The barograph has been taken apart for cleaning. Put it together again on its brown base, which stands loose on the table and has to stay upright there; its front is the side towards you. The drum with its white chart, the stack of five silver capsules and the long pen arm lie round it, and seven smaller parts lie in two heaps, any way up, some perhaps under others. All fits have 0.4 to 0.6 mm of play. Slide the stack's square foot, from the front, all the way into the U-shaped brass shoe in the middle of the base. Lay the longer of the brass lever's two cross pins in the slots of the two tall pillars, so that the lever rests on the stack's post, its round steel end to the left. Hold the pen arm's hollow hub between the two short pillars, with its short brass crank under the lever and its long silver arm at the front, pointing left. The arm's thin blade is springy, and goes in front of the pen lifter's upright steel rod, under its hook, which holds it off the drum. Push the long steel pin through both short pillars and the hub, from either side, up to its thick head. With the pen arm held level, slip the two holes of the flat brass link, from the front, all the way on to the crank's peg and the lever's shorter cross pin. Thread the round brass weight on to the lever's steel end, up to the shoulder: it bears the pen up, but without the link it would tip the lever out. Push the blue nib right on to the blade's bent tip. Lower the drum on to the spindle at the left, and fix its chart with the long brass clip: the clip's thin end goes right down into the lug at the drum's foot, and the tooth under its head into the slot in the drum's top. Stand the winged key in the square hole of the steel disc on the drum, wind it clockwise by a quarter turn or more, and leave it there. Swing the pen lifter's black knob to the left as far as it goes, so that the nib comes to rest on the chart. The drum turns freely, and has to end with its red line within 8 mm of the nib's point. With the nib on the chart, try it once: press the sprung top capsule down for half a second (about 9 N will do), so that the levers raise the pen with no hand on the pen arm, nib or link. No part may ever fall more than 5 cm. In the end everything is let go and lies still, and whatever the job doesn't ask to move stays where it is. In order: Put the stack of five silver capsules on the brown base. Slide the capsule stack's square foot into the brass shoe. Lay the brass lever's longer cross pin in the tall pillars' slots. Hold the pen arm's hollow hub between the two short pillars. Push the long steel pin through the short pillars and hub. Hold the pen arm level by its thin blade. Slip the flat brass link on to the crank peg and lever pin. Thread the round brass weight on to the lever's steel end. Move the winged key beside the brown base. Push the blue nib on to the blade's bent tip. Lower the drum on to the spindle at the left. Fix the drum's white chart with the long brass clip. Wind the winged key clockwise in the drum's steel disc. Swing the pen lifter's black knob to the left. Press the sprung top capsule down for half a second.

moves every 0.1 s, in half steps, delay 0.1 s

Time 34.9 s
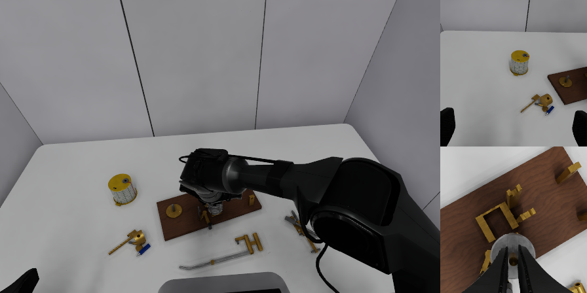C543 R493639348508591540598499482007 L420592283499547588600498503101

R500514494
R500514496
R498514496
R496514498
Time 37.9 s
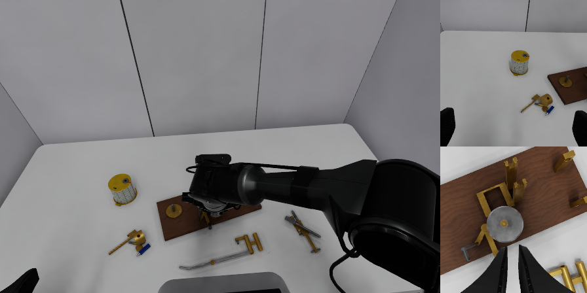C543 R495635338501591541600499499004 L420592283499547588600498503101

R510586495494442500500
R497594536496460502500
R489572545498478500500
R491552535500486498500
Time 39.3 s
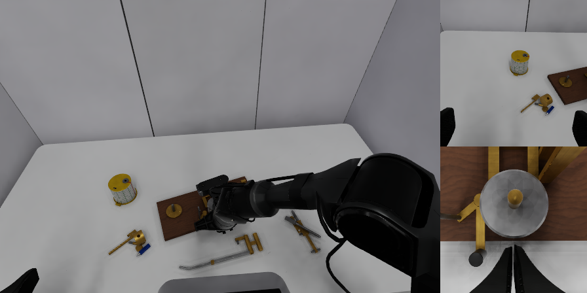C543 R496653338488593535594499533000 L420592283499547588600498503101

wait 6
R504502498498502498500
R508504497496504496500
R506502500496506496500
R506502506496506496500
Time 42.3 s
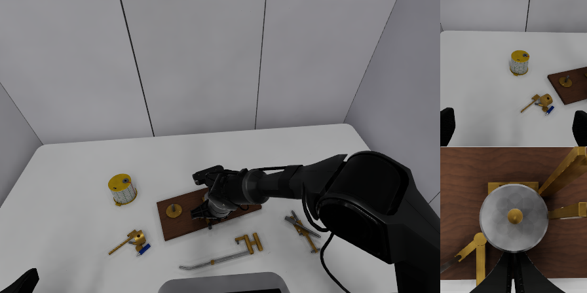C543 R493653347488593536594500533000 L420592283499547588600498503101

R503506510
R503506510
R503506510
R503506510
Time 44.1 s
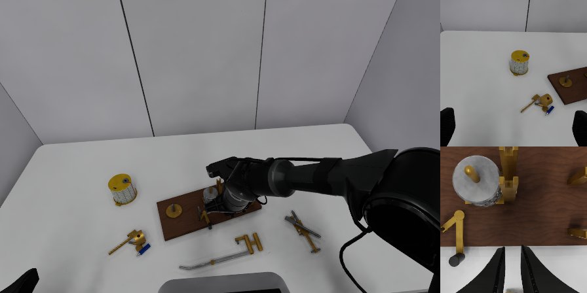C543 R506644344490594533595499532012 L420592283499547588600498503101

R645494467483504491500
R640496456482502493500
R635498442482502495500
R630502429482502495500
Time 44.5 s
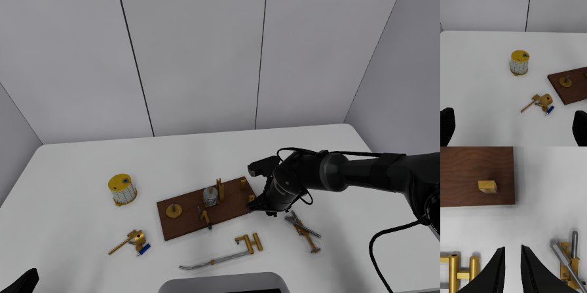C543 R528643341495596527595497530012 L420592283499547588600498503101

R621504417482502499500
R615508408482502501500
R577522434486500501500
R541536461492498501500
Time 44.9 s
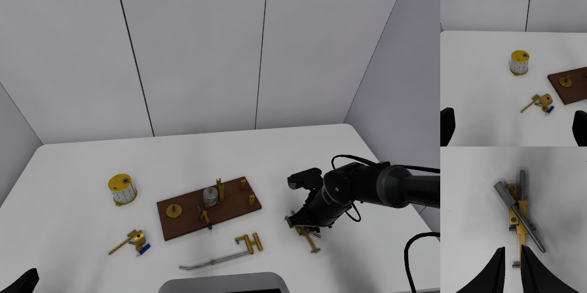C543 R552643328497598518596498528012 L420592283499547588600498503101

R513526483
R500514494
R496506496
R496506494
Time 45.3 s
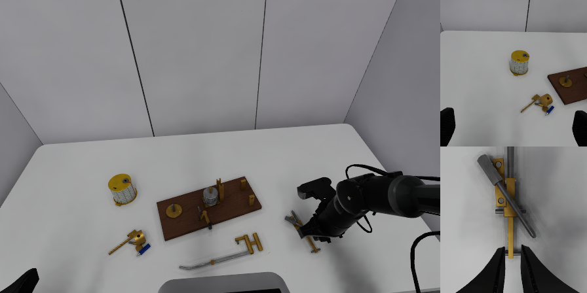C543 R555646326496598518596499529012 L420592283499547588600498503101

R498504494
R499504492
R498504494
R498504494
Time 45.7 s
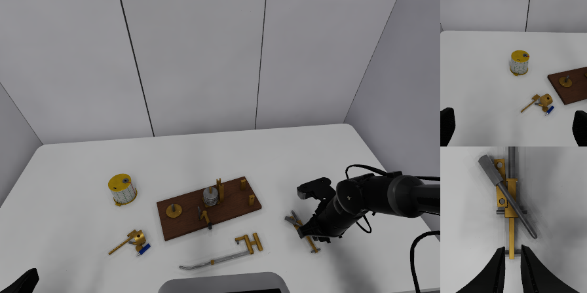C543 R555647325496598517596499529012 L420592283499547588600498503101

R500502496
hold
hold
R502520500
R502534502498500498500
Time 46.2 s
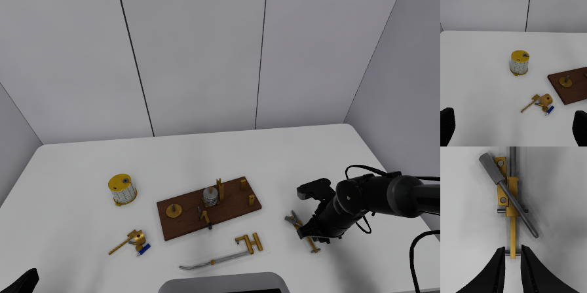C543 R555647325495599516596500529012 L420592283499547588600498503101

R502540506
R499534512
R499526512
R499520512
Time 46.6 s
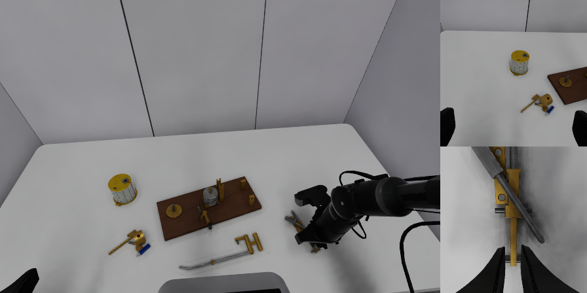C543 R555654325496599514596500529012 L420592283499547588600498503101

R501516510
R499514508
R499516508
R499516508
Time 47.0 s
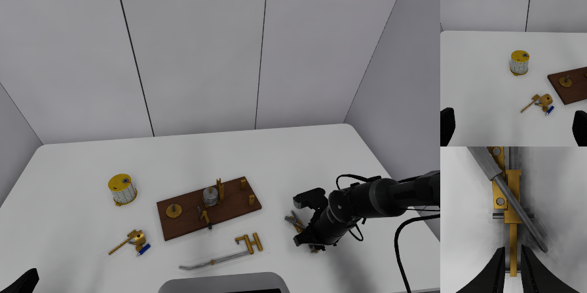C543 R555657325496599514596500528012 L420592283499547588600498503101

R499512508
R499504508
R498500506
R498500506
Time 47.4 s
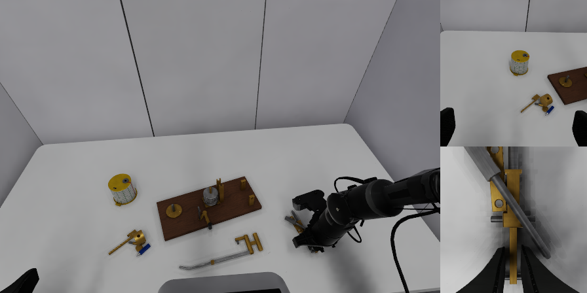C543 R555659325496599514596500528012 L420592283499547588600498503101

R498500506
R498500506504498500488
R500500504502498500488
R500500502502498500495
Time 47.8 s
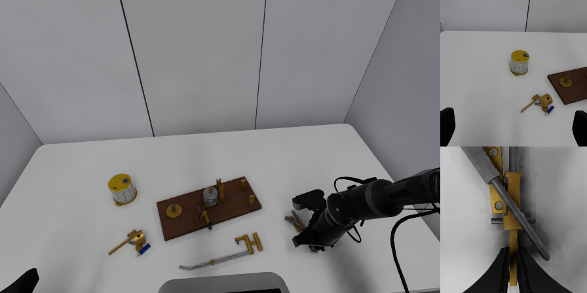C543 R555659326496599515596499528006 L420592283499547588600498503101

R500500502500500500495
R500500502500500500495
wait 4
R508496499502500502495
R516492495504500502495
R525492490
R529494486
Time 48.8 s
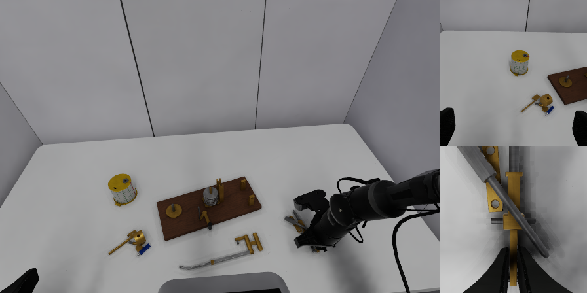C543 R556659325496599516596499530006 L420592283499547588600498503101

R531494486
R531492488
R529494486
R529494486
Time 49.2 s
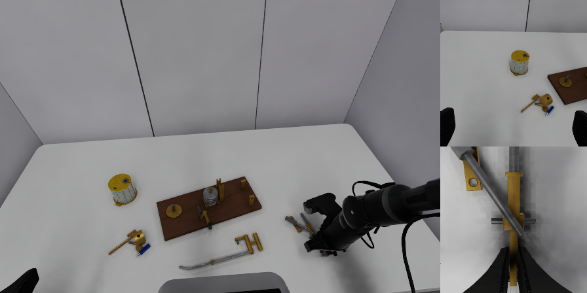C543 R561658323495599516596500529006 L420592283499547588600498503101

R527492490
R525492490502504500495
R521492494
R512492497
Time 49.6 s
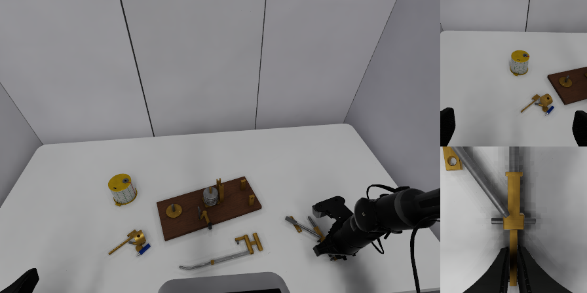C543 R566658321495599516596500529006 L420592283499547588600498503101

R510482495500500500495
R509472493498500498495
R507476492
R504484494
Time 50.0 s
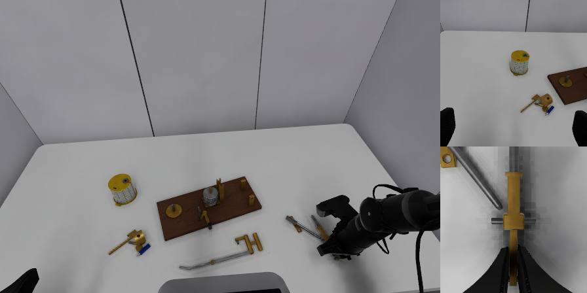C543 R567656320496599516596499529006 L420592283499547588600498503101

R502490498
R502490504
R502490504
R500494502
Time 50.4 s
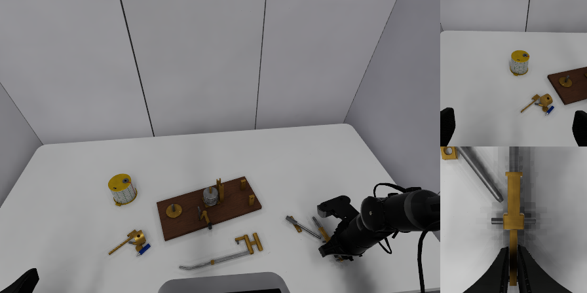C543 R567656319496599515596499529006 L420592283499547588600498503101

hold
hold
hold
R494470504500496500495 L529492538492524505483
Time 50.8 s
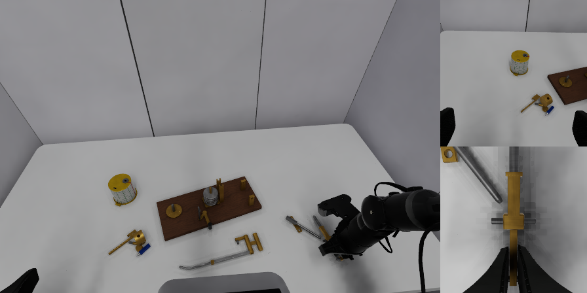C543 R567655319496599515596499528006 L420592283499547588600498503101

R489442507500492500495 L558482577483550511483
R463438541500466500495 L581486602479566518475
R439452572498444500495 L590494607478570520482
R419460594502426498495 L601510598479566516476
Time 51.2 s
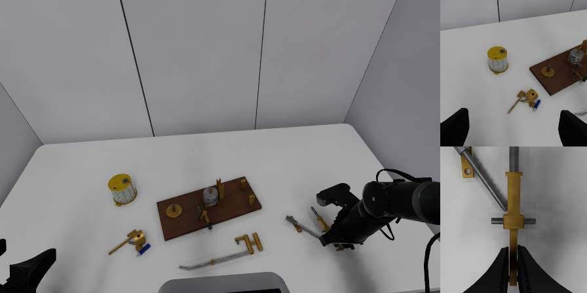C543 R565647324495599515593499537006 L428592294516558580597504477073

R408466599504422498495 L614522589477564510484
R399470591504418498495 L616538579479558510479
R393472584504418498495 L613548571483554513485
R386474574504418498495 L614560559485552513485
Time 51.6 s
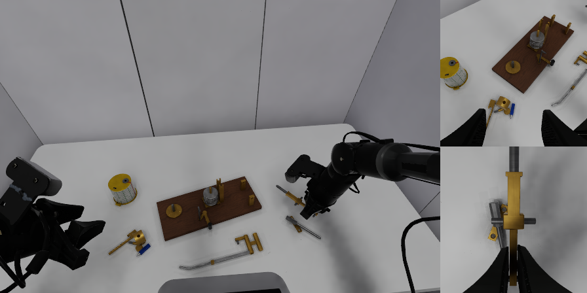C543 R550640342490598516568495574006 L445597308537571561582506444043

R381476567506418498495 L615568549485548513491
R374478555506416500495 L612576536485546513493
R370480547506416500495 L610582528485544511500
R367482534508418501495 L605592516487542513500
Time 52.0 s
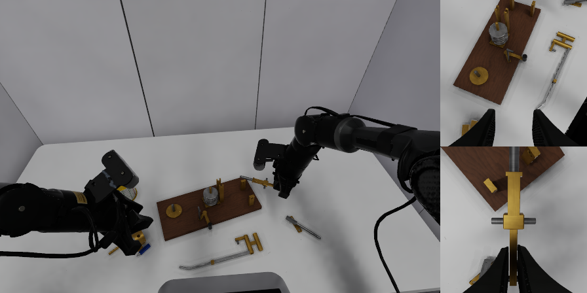C543 R531635355483598514527491596006 L463611316544580540563504422030

R366484526508418501495 L602594508489540513500
R371488514508422501495 L597602495489538513500
R377490505508426501495 L591606489489536513500
R418508502506450502495 L582608480491534513500
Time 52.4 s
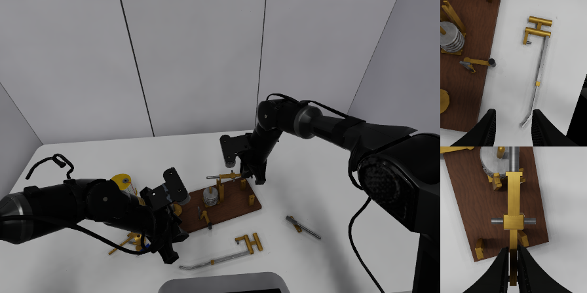C543 R510632361477597512482484597006 L478628316544587523543502410029

R454526503504472502495 L576608476491532513500
R486520503502490500495 L551586482493522508500
R500506506 L529566488496512504500
R498498506 L514534495
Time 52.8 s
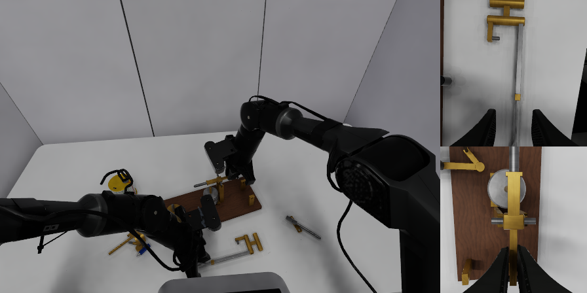C543 R503634361476597509466484593006 L488645313541591511527500404029

R498498504 L508516497
R498498504 L504508494
R498498504 L503506492
R498498504 L503506492
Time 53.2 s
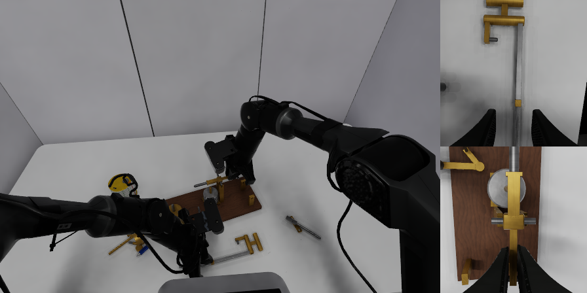C543 R503634361476597509466484593006 L489647313541591511526500403029

R498498504 L503506492
R498498504 L502506494
R498498504 L500504494
L500502496
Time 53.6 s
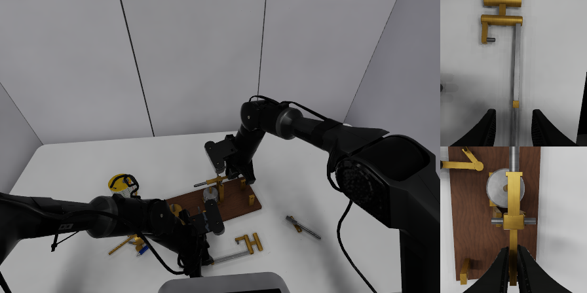C543 R503634361476597509466483592006 L489647313541591510526499403029

hold
hold
hold
R502504498502502500495
R504506498504504500495
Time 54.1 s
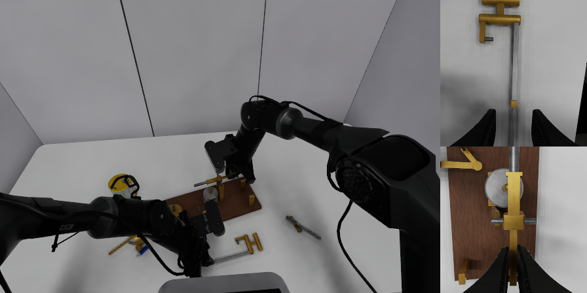C543 R503634361476597509466482592006 L489648312541591510526499403029

R504508498
R502508498
R500506498
R502506496
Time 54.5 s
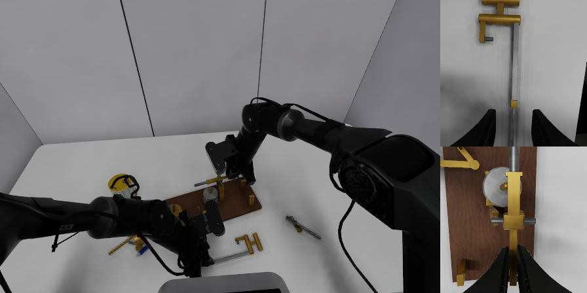C543 R503634362475596512467480592006 L489648312541591510526499403029

R502508496
R500508496
R500506496
R500506496
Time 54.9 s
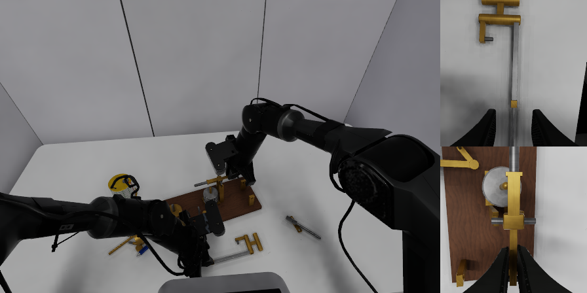C543 R504634362475596512467480592006 L489648312541591510526499403029

R500508496
R500508494
R500508496
R500506496
R500504498
R500504498
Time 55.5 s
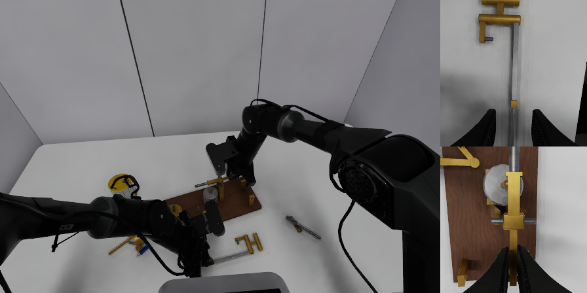C543 R504635361476596512468480593006 L489648312541591510526499403029

hold
R500504500
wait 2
R500504500
R500504500
R500504500
R500506500
R500504500
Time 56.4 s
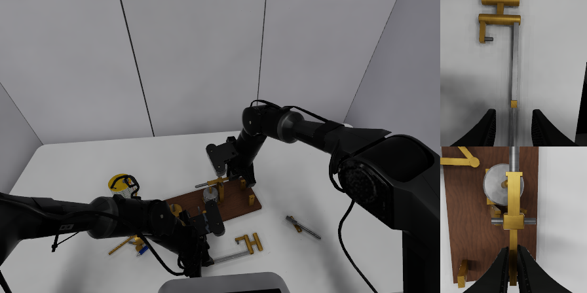C543 R504636361476596512468480593006 L489648312541591510526499403029

R500504500
hold
R500502500
R500504500
R500504500
R500504500
R500504498
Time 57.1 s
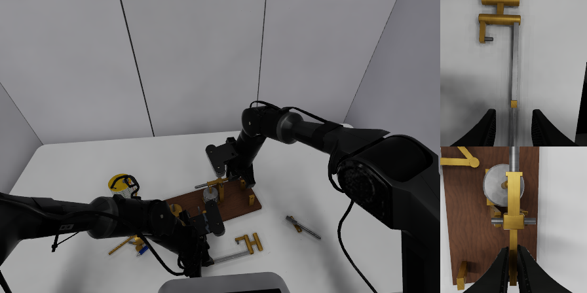C543 R504636361476596512468480593006 L489648312541591510526499403029

hold
R500500500
R500504502
R500506502
R500510502
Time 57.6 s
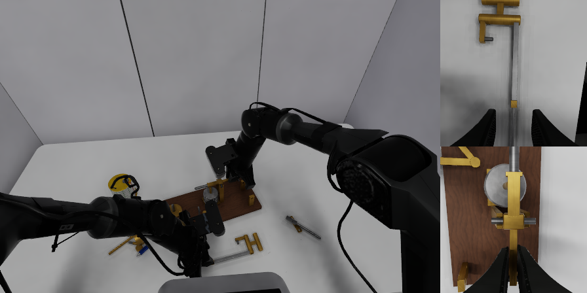C543 R504637361476596512467480593006 L489648312541591510526499403029

R500512504
R500512502
R500510502
R500510502
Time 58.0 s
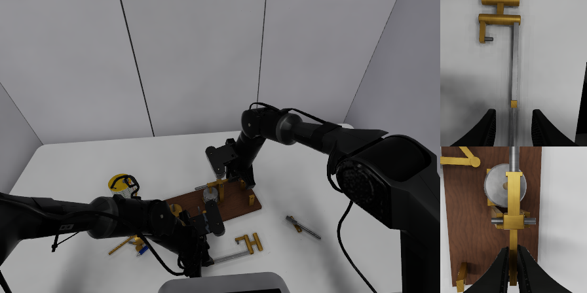C543 R504637361476596512467480592006 L489648312541591510526499403029

R500500500
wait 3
R498496498500500500495
R498492498
R498490498500498498495
R500488496
R500494496
R498500498
R496506498
R496510498500498500495
R494512498
R500516502500500500495
R504518504
R500500500
R500500500
hold
hold
R500502496
R501500492498500498495
R501498492
R503496492500500496495
R502502494
R498506496500500498495
R496512498
R494514498500500502495
R498518502
R504520506
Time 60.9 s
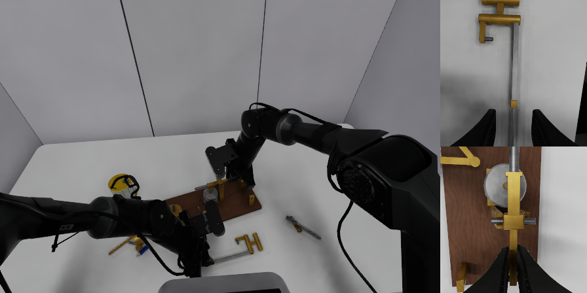C543 R504637361476596512467480592006 L489648312541591510526499403029

R504520506498502500495
R500516504
R498510502500500498495
R500512502
R500512502
R500512504
R500512502
R500512502
R502512504
R502512504
R500510504
R502494502
R504480502502498496495
R508472505502500498495
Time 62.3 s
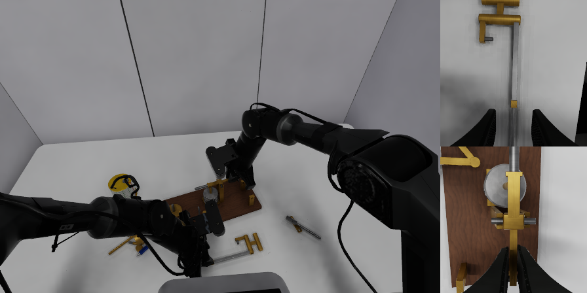C543 R504637361475596512467480592006 L489648312541591510526499403029

R510466505502502498495
R504472500
R500476500
R498476500
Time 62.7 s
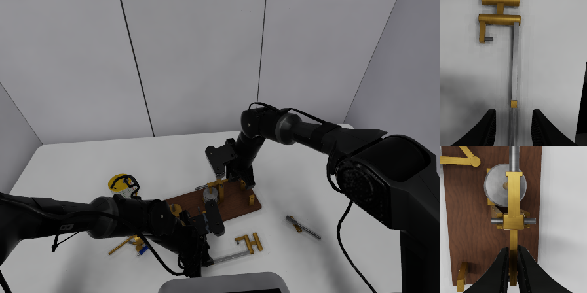C543 R504637361476596512467480592006 L489648312541591510526499403029

R498480498
R500482500
R502482500
R502482500
R502482500
R502482500
R502482500
R502482500
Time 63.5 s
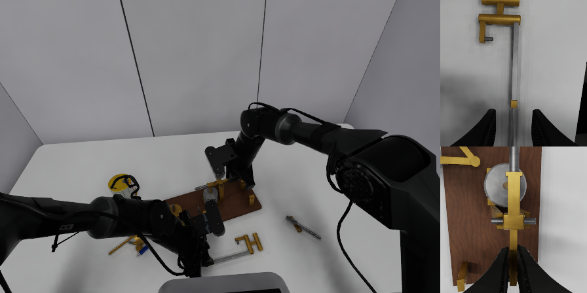C543 R504637361477596512467480592006 L489648312541591510526499403029

R500486500
R500492498
hold
hold
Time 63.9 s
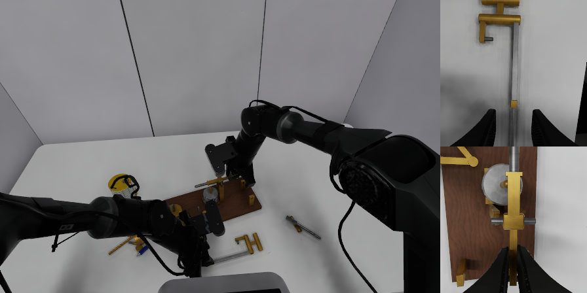C543 R504635362477596514467479592006 L489648312541591510526499403029

hold
hold
hold
hold
R500500500500500502495
R500502500
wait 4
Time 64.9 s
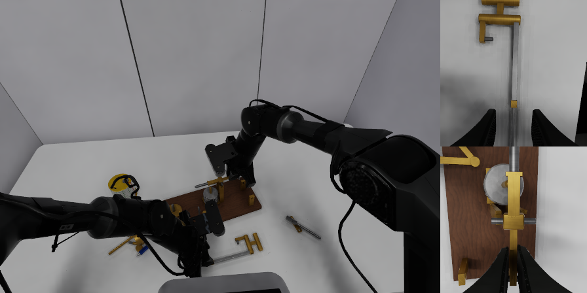C543 R504635361477596513467479592006 L489648312541591510526499403029

hold
R500504502
R500504502
R500504502
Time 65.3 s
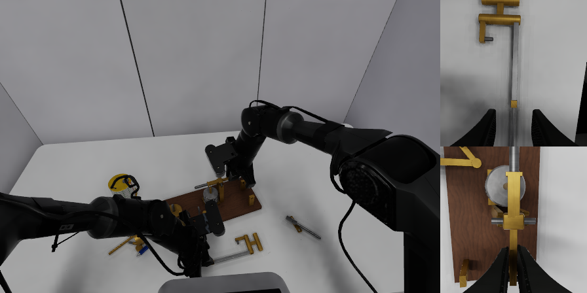C543 R504635361476596513467479592006 L489648312541591510526499403029

R500504502
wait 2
R500504500
R500504500
R500506500
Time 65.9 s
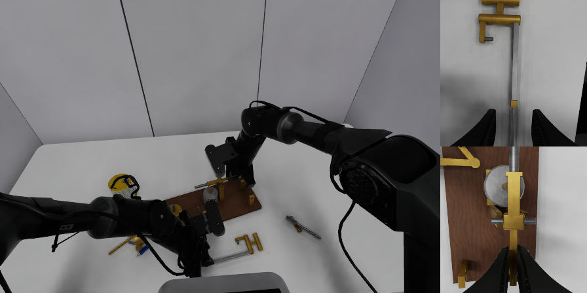C543 R504635361476596513467479592006 L489648312541591510526499403029

R500506500
R502506500
R502506500
R502506500
R502508500
R502508500
R502508498
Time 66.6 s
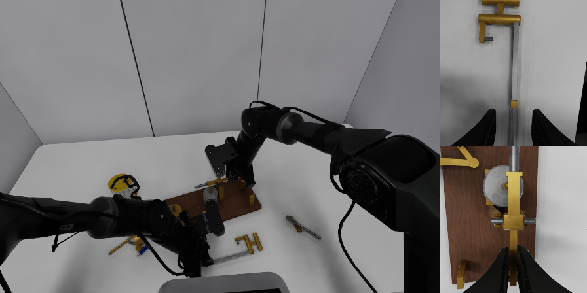C543 R504636361476596514467479592006 L489648312541591510526499403029

R500506498
hold
R500502500
hold
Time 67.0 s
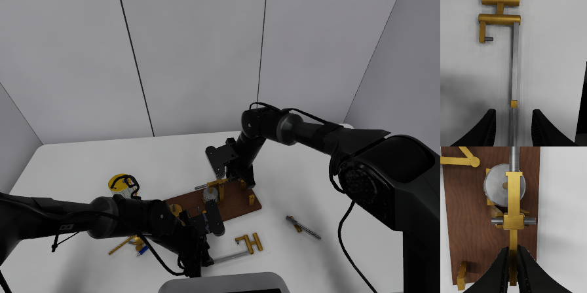C543 R504636361476596513467479592006 L489648312541591510526499403029

R500504500
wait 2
R500506500
R500508502
R500512502
R498514502
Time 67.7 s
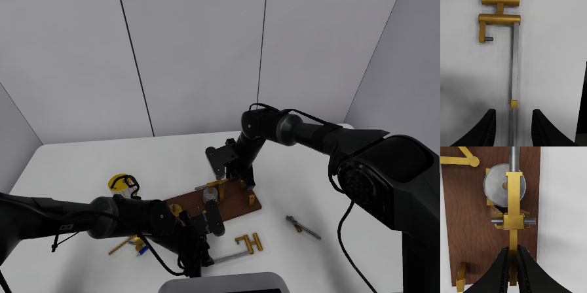C543 R504637361476596513467479592006 L489648312541591510526499403029

R500512502
R500512502
R500512502
R500512502
R500512502
R500500500
hold
hold
hold
R500498498
R502496496
R502494496
R502490496498502500495
R500496496
R500502498
R500508498
R498514500500500500495
R498512500
R498516500
R498520502
R500500500
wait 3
R500500498
R500496496
R498494494
R499492492500500498495
R498498494
R496504496
